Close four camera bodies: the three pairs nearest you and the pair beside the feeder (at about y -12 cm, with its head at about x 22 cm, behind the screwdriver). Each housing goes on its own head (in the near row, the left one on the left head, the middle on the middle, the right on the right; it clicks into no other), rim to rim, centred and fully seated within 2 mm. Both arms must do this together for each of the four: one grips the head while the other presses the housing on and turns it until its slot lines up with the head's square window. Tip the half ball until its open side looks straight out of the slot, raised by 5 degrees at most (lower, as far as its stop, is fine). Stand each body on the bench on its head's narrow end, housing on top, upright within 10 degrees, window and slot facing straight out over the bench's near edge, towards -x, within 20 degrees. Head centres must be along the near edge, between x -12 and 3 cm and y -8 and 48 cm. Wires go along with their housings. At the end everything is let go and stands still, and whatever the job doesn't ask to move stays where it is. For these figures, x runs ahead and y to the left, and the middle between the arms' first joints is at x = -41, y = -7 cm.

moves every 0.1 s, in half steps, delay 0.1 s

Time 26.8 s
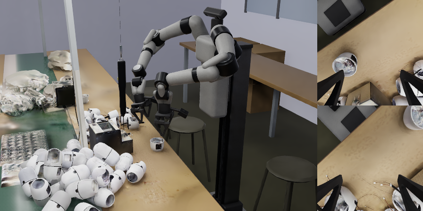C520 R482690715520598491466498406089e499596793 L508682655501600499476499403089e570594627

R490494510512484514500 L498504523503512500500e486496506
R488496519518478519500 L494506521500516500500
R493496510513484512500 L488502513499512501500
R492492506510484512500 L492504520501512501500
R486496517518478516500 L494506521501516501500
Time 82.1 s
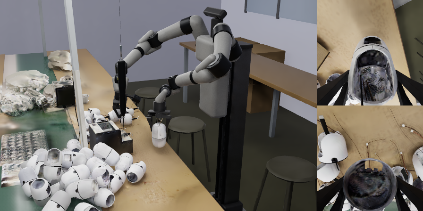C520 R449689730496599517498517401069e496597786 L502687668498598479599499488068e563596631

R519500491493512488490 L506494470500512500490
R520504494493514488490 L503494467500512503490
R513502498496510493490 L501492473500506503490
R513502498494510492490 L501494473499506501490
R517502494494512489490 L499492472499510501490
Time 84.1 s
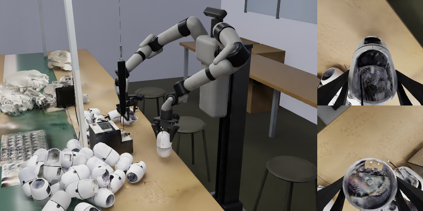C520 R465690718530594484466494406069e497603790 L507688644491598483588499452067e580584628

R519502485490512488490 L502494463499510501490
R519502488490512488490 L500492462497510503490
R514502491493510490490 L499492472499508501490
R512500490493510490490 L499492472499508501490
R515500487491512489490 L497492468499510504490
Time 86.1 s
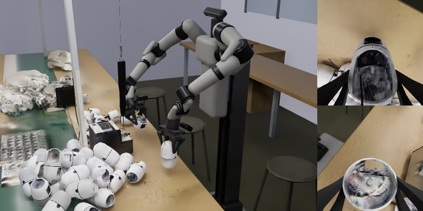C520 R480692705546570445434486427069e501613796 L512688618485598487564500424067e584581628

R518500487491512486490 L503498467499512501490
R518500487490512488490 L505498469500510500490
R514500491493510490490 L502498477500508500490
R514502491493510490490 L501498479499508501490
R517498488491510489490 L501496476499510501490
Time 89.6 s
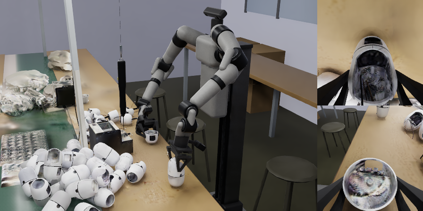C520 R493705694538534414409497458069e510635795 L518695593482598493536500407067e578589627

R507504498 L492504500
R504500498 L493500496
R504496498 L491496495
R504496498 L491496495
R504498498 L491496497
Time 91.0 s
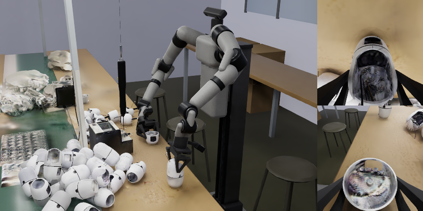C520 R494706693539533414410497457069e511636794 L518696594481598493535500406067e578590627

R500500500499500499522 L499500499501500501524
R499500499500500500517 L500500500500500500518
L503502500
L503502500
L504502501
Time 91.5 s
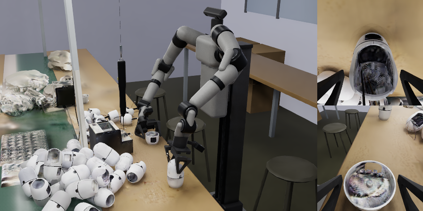C520 R494706693540532414410497457089e511636794 L517695593480598493535500406089e578590627

L506502500
R495494511 L504494501
R491486519 L504484501
R488482524 L501476501
R487478526 L507476504
R491478524 L509478505
R494482519 L509484508
R494480519 L507484507
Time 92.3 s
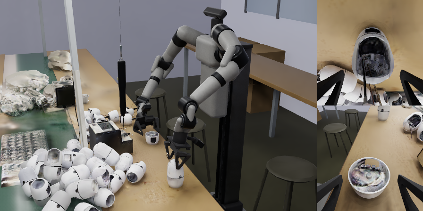C520 R491702698539533414410497457089e510632798 L516690593479598492534500406089e579587627

R495474517 L509484508
R492472520500498503500 L507482507501502499500
R491472519 L507480507
R492472520502498504500 L509480508
R492472520 L507480510
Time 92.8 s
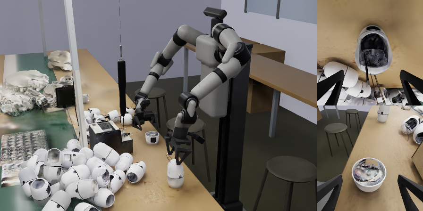C520 R490697702540534415410496457089e510627801 L517685594479598492534500406089e581584627

R491474519 L507482510
R489480523504496507500 L505484518500504497500
R491484527507494512500 L505484524500508497500
R487486529509492517500 L501484528501508496500
R485488527509492517500 L502482524501508496500
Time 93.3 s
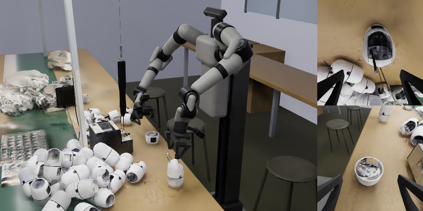C520 R488692707540538417412492454089e509621805 L516680598480598493530500405089e583580628

R488490522506494511500 L503486520500506497500
R491494519506496511500 L504496523500508497500
R496498519506494511500 L502502527498510496500
R494496519507494512500 L500502533498512496500
R491496519507496512500 L498500534498510496500
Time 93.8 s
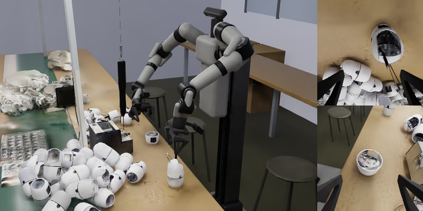C520 R485690711540547421415486449089e509616807 L516678603480598495524499403089e584578628

R491496519507496512500 L498500531498510496500
R489498517506496511500 L498502528501510496500
R488498516506496511500 L498504528501510496500
R489498515505496513500 L498506534501512496500e503506497
R491496516506496514500 L496506540501512496500e503506497
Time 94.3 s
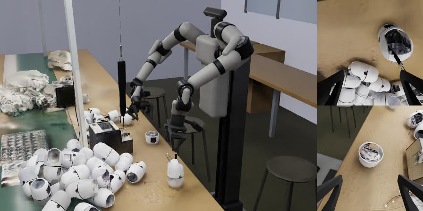C520 R483690715539555426419481444089e509612808 L515677609482598495516498401089e584578629

R491496516506496514500 L497506535500510497500
R489496517507496512500 L502508530498510496500
R489498517506496511500 L500506533498512496500
R489498517506496511500 L501508531500512494500
R491498516505496513500 L497506533501512496500
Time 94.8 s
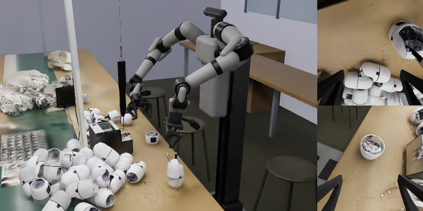C520 R481690719536562430424476439089e509609809 L513678616483598496507498400089e584579628

R489496515506496514500 L493504537500512497500
R491496516506494514500 L498506537498512496500
R489496517506494514500 L497506535498512496500
R489496517505496513500 L497504533500512497500
R491496516506496511500 L497504533500512497500
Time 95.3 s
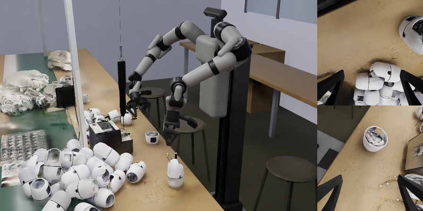C520 R479690723533569435430472434089e509606810 L511679623484599497498497400089e582579629

R492496514506496511500 L498504534500512494500
R489496515506496514500 L497506535500512494500
R489498517506496514500 L494504536500512497500
R489498517507496512500 L497506535500512497500
R489496517506496511500 L498504531498512496500
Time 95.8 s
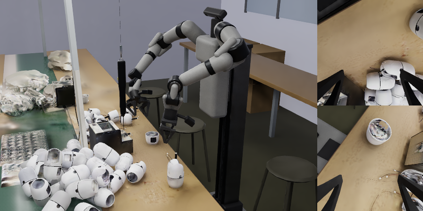C520 R478689726529575440435469430089e509603811 L509679630486599499490498400089e580580629

R488496516505496513500 L497504533498512496500
R489496517505496513500 L495504534498512496500
R492496514505496513500 L497504535498512496500
R491496516505496513500 L498506534498512496500
R489496517506496514500 L498504534500514497500
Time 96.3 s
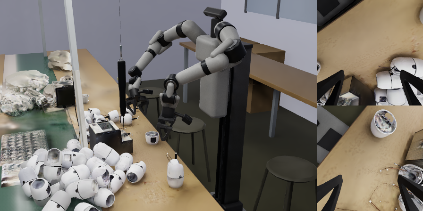C520 R476689730524580445442467426089e510600812 L508680638488599499481497402089e576581629

R489496517506496514500 L497504533500512497500
R489496515505496513500 L498504534500512497500
R488496516505496513500 L498504537500512497500
R489498517506496511500 L498504534498512496500
R488496516507496512500 L497504533498512496500
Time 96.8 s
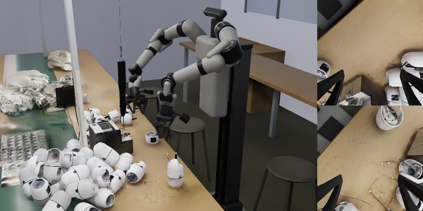C520 R474689734518585451449465422089e511597813 L506680645489599500472497404089e573582629

R488496516506496514500 L495504534498514496500
R491494513505496513500 L497504533498512496500
R491496516505496513500 L498504534500512497500
R491496516505496513500 L498504534500512497500
R489496517505496513500 L500506535498512496500
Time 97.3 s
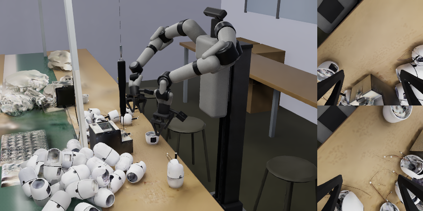C520 R472689737512589456456465418089e512595814 L504681652490600501463497407089e569583630

R488496516506496514500 L498504537498514496500
R488496516506496514500 L498504537500514497500
R491494513505494513500 L498504534500512497500
R489494515505496513500 L500504533498512496500
R489494515505496513500 L501504534500512494500
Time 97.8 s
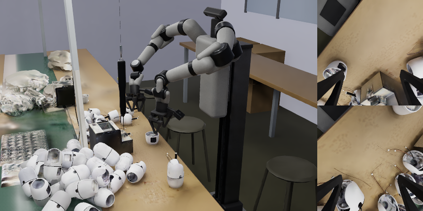C520 R470689741505592461462465414089e513593815 L502681658492600501456497410089e565585631

R491496516505496513500 L497504533500512497500
R489496517505496513500 L497504530500512497500
R489496517505496513500 L498504531498512496500
R489494515505496513500 L500506533498512496500
R491494513505494513500 L500506533498512496500
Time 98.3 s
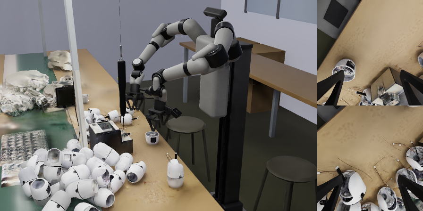C520 R467689745497594466470467411089e515590816 L501682667494600501447498415089e560587633

R491494513505494513500 L500506530498512496500
R489494515505496513500 L498506528498510496500
R489494515505496513500 L498506528498510496500
R489494515505496513500 L500506530498510496500
R489494515505496513500 L500506530500512497500
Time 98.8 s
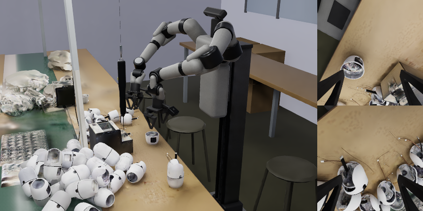C520 R466688748490595470476468408089e516589817 L499682674495600501440498420089e555589635

R489494515505494513500 L498510528500510497500
R489494515505494513500 L499512527498508496500
R489494515505496513500 L501512531500508494500
R491494513505496513500 L501512531500508494500
R492494514505494513500 L500514530501508496500
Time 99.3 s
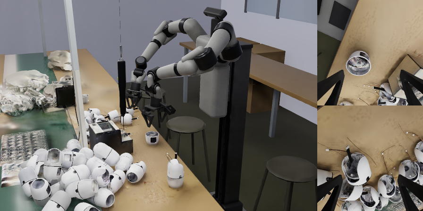C520 R463688752482595475484472405089e517587818 L497683681496600501434498425089e549591639

R491494513505494513500 L501514528500508497500
R489496515505496513500 L499514527500506497500e478504518
R489496512505496513500 L501514525e477502519
R492496512503494511500 L499512524500504497500
R492494509503494511500 L491508524
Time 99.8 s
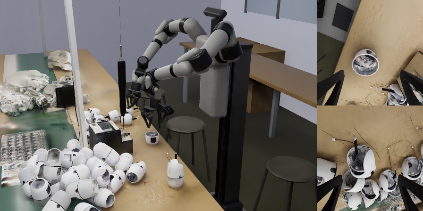C520 R461688756474594479491476403089e519586818 L496686687499600501430500429089e544593642

R493496510503496511500 L494510521
R493496507502498510500 L496512519
R495496509502498507500 L501512520500502497500
R495496506502496507500 L502512518
R497498503 L502506510
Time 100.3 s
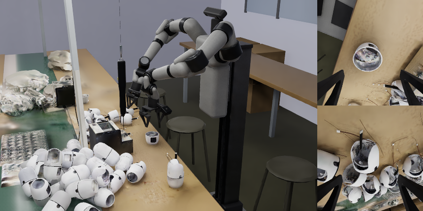C520 R459688758468593481495479402089e519585819 L494688691498600501429499430089e541595645

R499500499 L503508506
R497502500500500503500 L503510506
R497504500 L503510511
R497506500500498503500 L503508511e492498509
R500508500 L503508508e492498509
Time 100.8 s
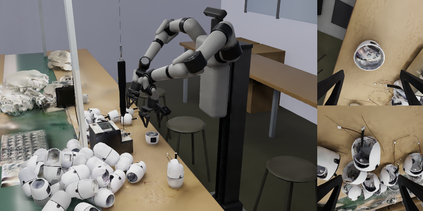C520 R458688759466592482497479402089e520585819 L494689693498600500428499430089e540596646

R500508500500498503500 L502508507
R499506499 L499506513
R500508497 L499508513
R497508497500498503500 L500508511
R497508497 L500510511
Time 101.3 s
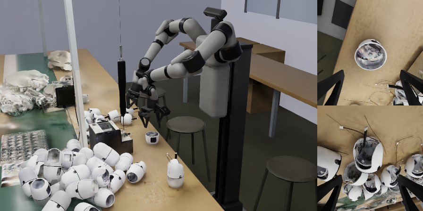C520 R458690760465592482498480402089e519586819 L493690695499600500428499430089e538596648

R499506499 L502510513
R499508499500500503500 L500510514
R499506499 L500508511
R503504497 L502506507
L503504503
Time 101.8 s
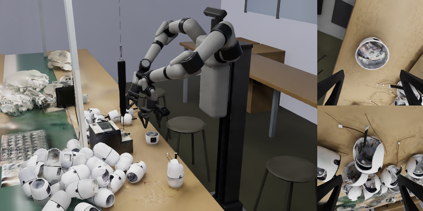C520 R457691760463591483498481402089e519587818 L493692696499600500428499430089e537598649

L503504503
L503504503
L503504503
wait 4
L501520496500494500500
L503540491501488499500
L504534493501490499500
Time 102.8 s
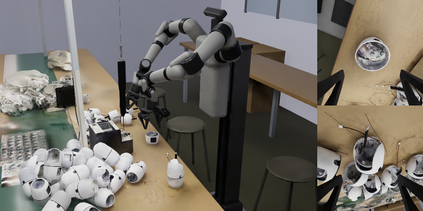C520 R457691760463591483499481402089e519587818 L493694696499600500430499428089e537599649

L504528498
L501528501500498500500
L501532499
L506528500499498499500
L503520500
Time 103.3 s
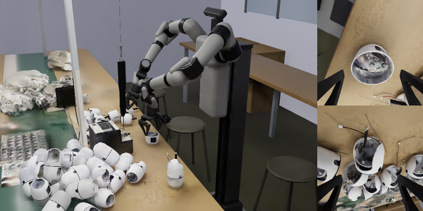C520 R457691760463591483499481402089e519587818 L493702695500600501434500425089e537604649

L500516500
L501514501
L501512501
L503512500
L503512500
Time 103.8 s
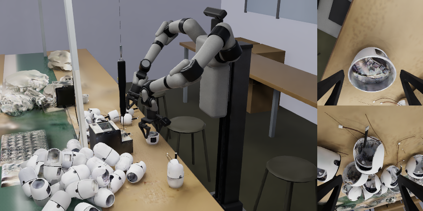C520 R457691760463591483499481402089e519587818 L493705695499600500435499424089e537606650

L504512501
L503510503
L501504501
hold
hold
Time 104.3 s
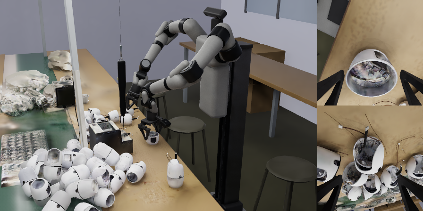C520 R457691760463591483499481402089e519587818 L493707695499600500435499424089e537608651

hold
hold
hold
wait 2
R499512499 L501500501500502500493
R496524496497500500500 L501500501500502500493
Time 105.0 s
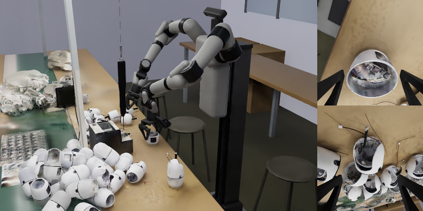C520 R457691759463591483499481402089e518587818 L493707695499600500434500425088e537608651

R496532493 L501500501500500500486
R496530496 L499500501500500500486
R491524495 L499500499500500500486
R490522493 L500500500500500500486
R491522495 L500500500500500500493
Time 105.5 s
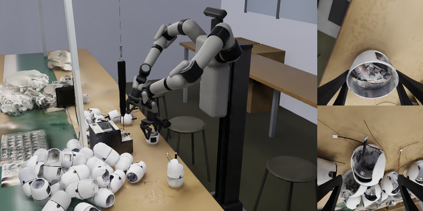C520 R457698758463591481499480402089e516592817 L493707695500600500434500425069e537608651

R493522496 L499500499500500500493
R493520496 L499500499500500500493
R491516497
R493514496
R491512497
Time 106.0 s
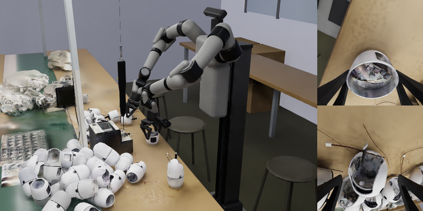C520 R457703757464591481499480402089e515596816 L493707695500600500434500425069e537608651

R491512497
R491512497
R493510499
R494506500
R493506499 L500496500
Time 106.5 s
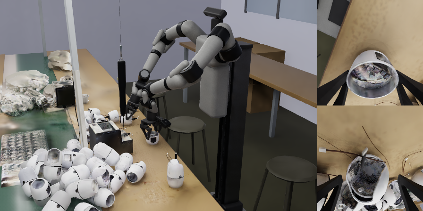C520 R456705757464591481499480402089e514598815 L493707695500600500434500425069e537608651

R491508497 L500494500
R493510499 L503492500
R494510497 L500492497
R493508499 L501490501
R493504499 L503492500
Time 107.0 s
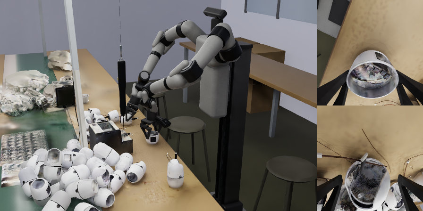C520 R456708756464591481499480402089e513600814 L493706696499600500434500425069e537607650

R493502502 L501494501500478500490
R493500502 L501496499500456500490
R493500502 L500498494500424500490
R494500500 L507504496501404499490
R493500502 L504502493500394497490
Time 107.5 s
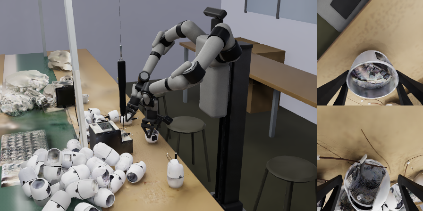C520 R456708756463591481499479402089e513600814 L493705697499600501467501406069e540608647

R496500502 L505500491500394497490
L508500494500394497490
L511502494500396497490
L515504495500396494490
L515504498501396496490
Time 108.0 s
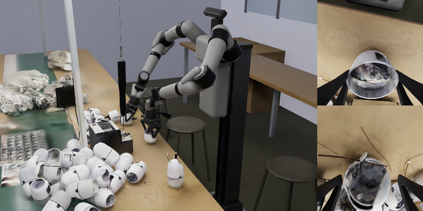C520 R455708756463591481499480402089e513600814 L491705696497600501558502418069e549612640

L516504501501396496490
L511502502504396496490
L510500507504396496490
L510500512504398496490
L509498522506398497490
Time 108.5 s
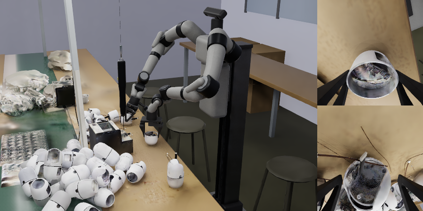C520 R455708756463591481499480402089e513600814 L492705692499600498600501500069e553623641

L506500520506398500490
L505500518506420500490
L509502519506440497490
L506504514503470497490
L500500503500480500490e473474499
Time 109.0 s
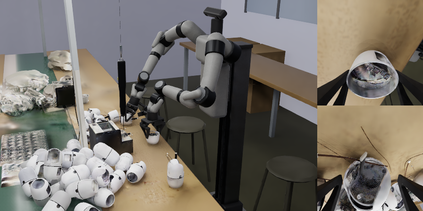C520 R455708756463591481499480402089e513600814 L494707696500600502579499561069e551636650

L496494499499486501490e480478498
L496498502500494500490
L493502502
L496502504
L500500506
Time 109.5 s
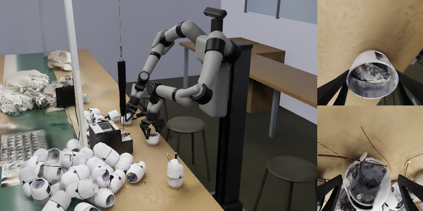C520 R455708756463591481499480402089e513600814 L493707695500600500574500567069e548632650

L500500506
L500500506
L500500506
L499500504
hold
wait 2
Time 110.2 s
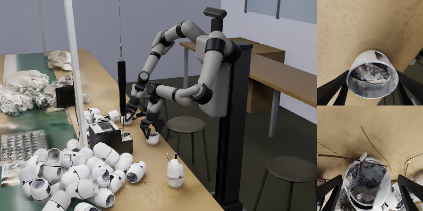C520 R455708756463591481499480402089e513600814 L493707695500600501574500567069e548632650

hold
R500500500499500501493 L500500500500500500522
R500500500499500501493 L500500500500500500522
R503500500500500500486 L500500500500500500517
R503500500500500500486
R501498501500500500486
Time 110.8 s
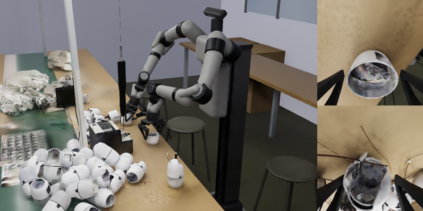C520 R455708756462591481499479402074e513601814 L493707695500600501574500567089e548632650

R499498501500500500486
R500498500500500500486
R501500499500500500486
R501500499500500500493
R501500499500500500493
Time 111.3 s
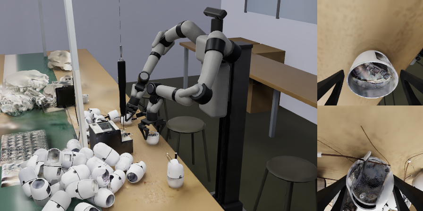C520 R455708756462591481499479402067e513601814 L493707695500600501574500567089e548632649

R501500499500500500493 L501502501504500504500
L500502500510500510500
R507496493 L501502499512498511500
R512492484 L503504491512496511500
R516488480 L500502494510498512500e525490477
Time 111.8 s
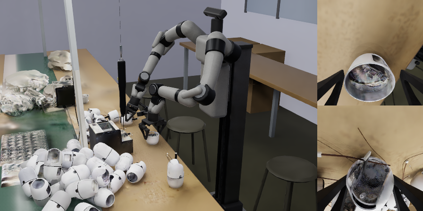C520 R456708754463591481499479402067e513600814 L493707697495600508575499566089e551632647

R511482485 L501502496509498511500e519484477
R508478486 L501500493507498510500
R507476490 L500500492506498508500
R508476491 L503500497506500505500
R505474494 L503502497506500505500
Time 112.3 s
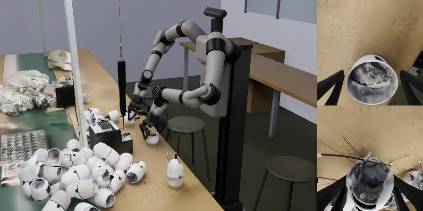C520 R460704749463591480500479402067e513599814 L492707696486598516574500567089e556631642

R505472494 L501500499506500505500
R507472496 L503502497506498505500
R504480498
R501480499 L503502497502498504500
R504476498500502497490 L499498499503500506500
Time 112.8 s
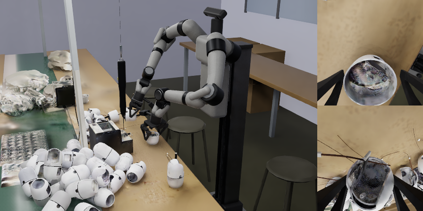C520 R462698747463591480500479402067e514595815 L493708697483596520574499567089e559630640

R505470494 L497498497504500507500
R504470496500502497490 L498500493504498507500
R508472494 L501500496504498507500
R510474495501502496490 L500500497503498506500
R512478493497506489490 L497500494506498508500
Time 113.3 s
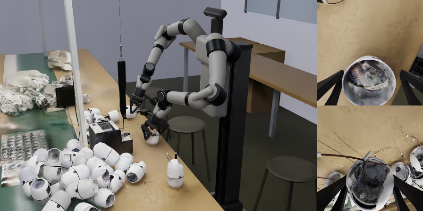C520 R464691744464591479498477403067e515591816 L493708697479595525574499567089e562630639

R514482485491510481490 L496498496509498511500
R514482483489510479490 L498500493507498510500
R511484480489510476490 L500502494509498511500
R513490480489512473490 L497500497512498514500
R507496487492510482490 L501502493509498508500
